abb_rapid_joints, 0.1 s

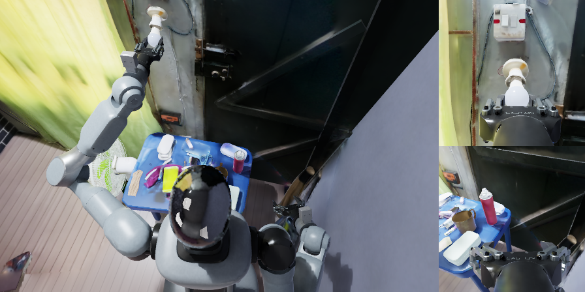R joints -107 82 74 135 11 -34 -47, 294 -332 208, 78 20 -60, 24 -97 -1, 101. L joints -30 -38 21 -101 -100 36 -47, 684 229 765, 99 -11 -2, -11 -99 2, 50. Camera -165 -44 1351, 54 2 -84, 4 -100 1
T_ROB_R: MoveAbsJ [-107.4,81.7,73.7,135.1,11.5,-34.4,-46.6], vmax, fine, tool0;
T_ROB_R: g_MoveTo 101.0;
T_ROB_L: MoveAbsJ [-30.1,-38.2,20.6,-101.5,-99.9,36.4,-47.3], vmax, fine, tool0;
T_ROB_L: g_MoveTo 49.6;

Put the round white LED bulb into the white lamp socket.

T_ROB_L: MoveAbsJ [-31.5,-39.2,21.6,-99.4,-99.4,36.4,-46.4], vmax, fine, tool0;
T_ROB_L: g_MoveTo 7.6;
